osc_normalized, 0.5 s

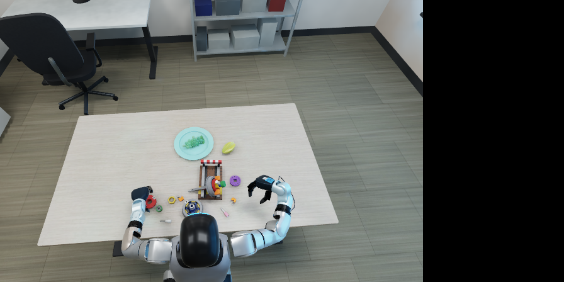R 228 -259 149, -63 53 -57, 65 76 -1, 45, tips -56 55 113, -54 108 120, -62 49 36. L 303 268 26, -2 -18 -98, 100 -9 -1, 87, tips 10 29 122, 11 134 131, 42 42 54. Camera -154 -32 1215, 56 -3 -83, -7 -100 -1

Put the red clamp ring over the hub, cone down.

[0.000, 0.000, 0.000, 0.000, 0.000, 0.000, 0.01, 0.000, 0.000, 0.000, 0.000, 0.000, 0.000, 0.000, 0.000, 0.000, -0.003, -0.002, 0.005, 0.008, 0.003, -0.004, -0.18, -0.017, 0.070, 0.012, -0.016, -0.062, 0.007, 0.000, 0.000, 0.000]
